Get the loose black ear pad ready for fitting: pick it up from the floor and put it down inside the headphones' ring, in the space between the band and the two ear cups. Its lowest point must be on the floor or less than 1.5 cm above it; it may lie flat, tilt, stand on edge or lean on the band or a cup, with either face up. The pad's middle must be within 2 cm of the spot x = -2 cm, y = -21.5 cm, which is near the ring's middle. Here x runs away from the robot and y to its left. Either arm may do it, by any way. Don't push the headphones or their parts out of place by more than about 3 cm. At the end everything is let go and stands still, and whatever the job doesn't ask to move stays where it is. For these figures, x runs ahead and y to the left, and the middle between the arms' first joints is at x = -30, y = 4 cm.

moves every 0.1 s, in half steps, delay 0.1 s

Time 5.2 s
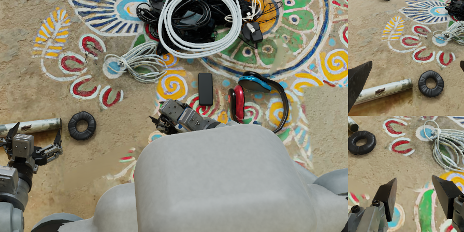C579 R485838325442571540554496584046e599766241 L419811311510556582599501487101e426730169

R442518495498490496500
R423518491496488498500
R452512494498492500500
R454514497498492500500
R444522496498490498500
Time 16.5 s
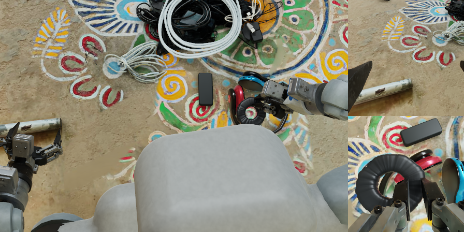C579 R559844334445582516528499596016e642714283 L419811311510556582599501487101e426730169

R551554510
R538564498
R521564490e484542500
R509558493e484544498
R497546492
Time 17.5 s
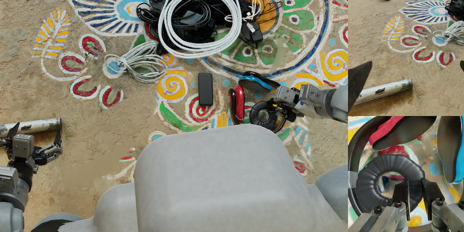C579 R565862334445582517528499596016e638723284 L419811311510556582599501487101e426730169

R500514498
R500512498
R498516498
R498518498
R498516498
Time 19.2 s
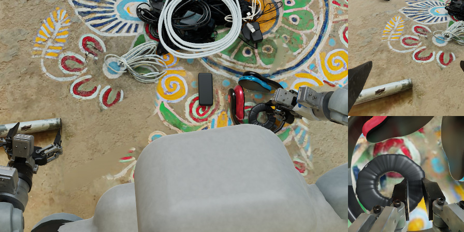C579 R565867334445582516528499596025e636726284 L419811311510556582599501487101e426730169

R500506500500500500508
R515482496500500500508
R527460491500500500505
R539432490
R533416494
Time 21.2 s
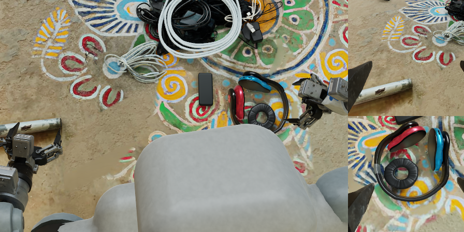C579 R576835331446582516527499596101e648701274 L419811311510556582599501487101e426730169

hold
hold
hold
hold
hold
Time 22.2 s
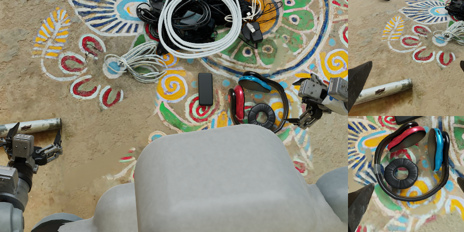C579 R576835331446582516527499596101e648701274 L419811311510556582599501487101e426730169

done
